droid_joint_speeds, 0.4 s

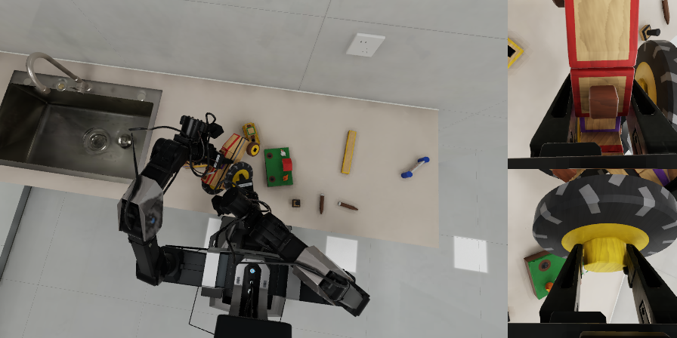R joints 58 130 -108 30 -22 -56, 332 74 206, 64 30 -71, 70 16 70, 34. L joints -14 126 -107 52 -35 1, 398 141 195, 10 -63 -77, -40 -74 55, 31. Camera 239 20 950, 18 3 -98, 13 -99 -1

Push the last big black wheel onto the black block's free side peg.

[0.17, -0.03, 0.07, 0.00, -0.10, 0.17, 1.00, 0.00, 0.00, 0.00, 0.00, 0.00, -0.01, 1.00]
